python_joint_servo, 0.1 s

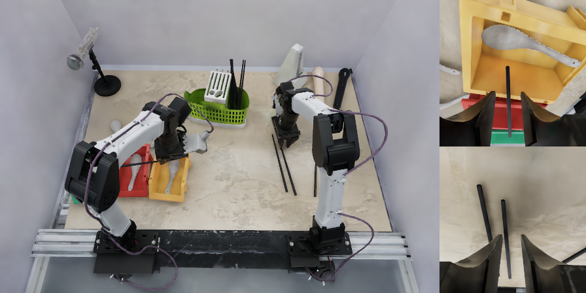R joints 10 122 89 -56 0 1, 365 -234 22, 1 0 -100, 17 -99 0, 24. L joints -28 97 73 -66 -1 52, 265 201 106, 1 0 -100, -99 -16 -1, 29. Camera -152 11 975, 47 0 -88, 1 -100 0
right.servo_j([0.167, 2.136, 1.550, -0.971, -0.004, 0.014])
right.gripper.move(0.024)
left.servo_j([-0.483, 1.698, 1.280, -1.148, -0.012, 0.916])
left.gripper.move(0.029)

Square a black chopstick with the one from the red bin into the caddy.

right.servo_j([0.168, 2.162, 1.559, -0.971, -0.007, 0.014])
right.gripper.move(0.025)
left.servo_j([-0.484, 1.721, 1.276, -1.139, -0.011, 0.930])
